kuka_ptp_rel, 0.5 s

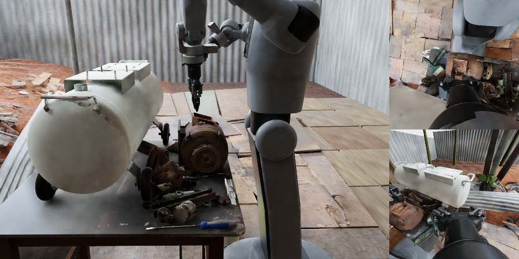R joints -142 48 112 122 54 -32 -49, 304 -462 343, 76 30 -58, 37 -93 1, 102. L joints 124 80 -88 -116 -34 8 49, 271 -68 238, -6 -14 -99, -19 97 -12, 27. Camera 327 1257 572, -4 -95 -30, -100 4 0

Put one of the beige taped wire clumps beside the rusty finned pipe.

L: PTP_REL {A1 4.27, A2 1.10, A3 -3.12, A4 2.19, A5 0.45, A6 4.78, A7 3.74}
L: GRIP(25.6)
